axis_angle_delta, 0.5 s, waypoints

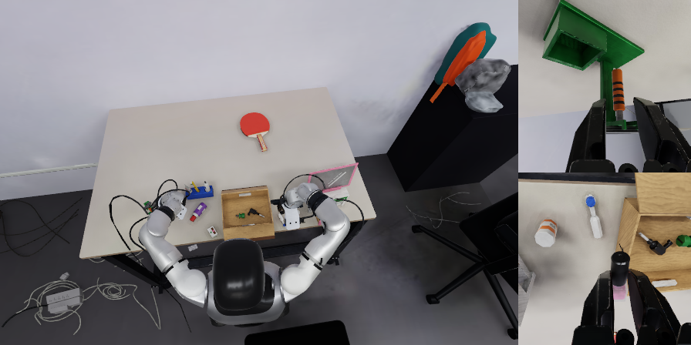R 297 -137 114, 21 19 -96, -16 97 16, 14. L 344 346 74, 20 62 -76, -95 31 1, 23. Camera -134 -40 1051, 54 -2 -84, -5 -100 -1

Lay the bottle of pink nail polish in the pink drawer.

right position: -1.1 -14.4 0.9; rotation: 0.15 -0.54 -0.83 5.4; gripper: 0.0
left position: 0.0 0.0 0.0; gripper: 2.4
